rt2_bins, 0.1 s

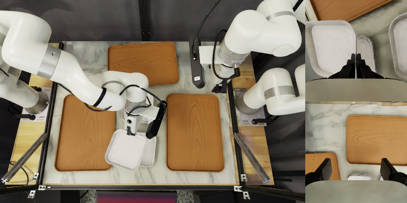R -5 -281 295, 2 -1 -100, -100 -2 -2, 89. L -164 32 103, -39 13 -91, 86 -28 -41, 3. Camera -328 -59 954, 34 0 -94, 1 -100 0

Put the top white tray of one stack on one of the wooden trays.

0 128 128 128 128 128 128 0 121 139 123 127 126 104 255
